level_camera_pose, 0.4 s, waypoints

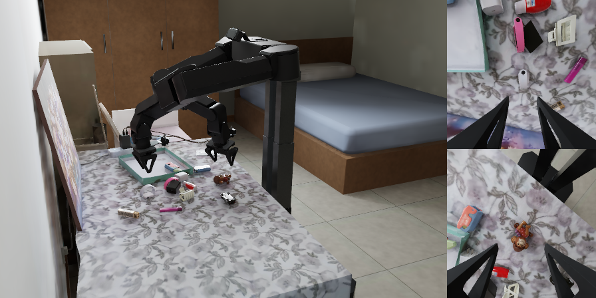R -1 709 1796, 14 97 21, 83 1 -56, 79. L -295 682 1658, 7 100 5, 53 1 -85, 46. Base. Camera 803, 0 34 94, 100 0 0
R500677699514597521583501444079 L426671665507600505553501415046 B500500500

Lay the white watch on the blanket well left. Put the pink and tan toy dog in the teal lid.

R500677699513597521583501444080 L427673665507600504552499414047
